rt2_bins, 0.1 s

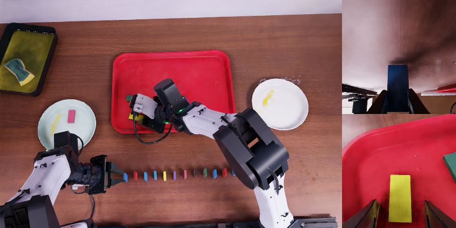R 365 114 17, 19 71 -68, 97 -25 1, 40. L 170 168 41, 2 -68 -73, 100 1 1, 19. Camera 27 28 902, 36 -1 -93, -4 -100 0

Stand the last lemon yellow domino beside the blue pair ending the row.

0 128 128 128 128 128 128 149 128 128 128 128 128 128 220
